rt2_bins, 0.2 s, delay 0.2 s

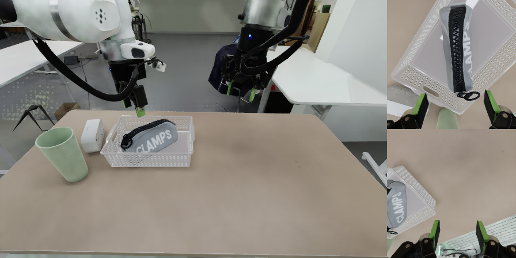R 478 -123 245, -15 10 -98, -55 -83 0, 56. L 512 197 161, -6 -5 -100, -73 -68 8, 82. Camera 21 9 484, 78 -1 -62, 1 -100 2

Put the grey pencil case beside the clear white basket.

0 128 128 128 128 128 128 83 131 125 123 128 129 128 1
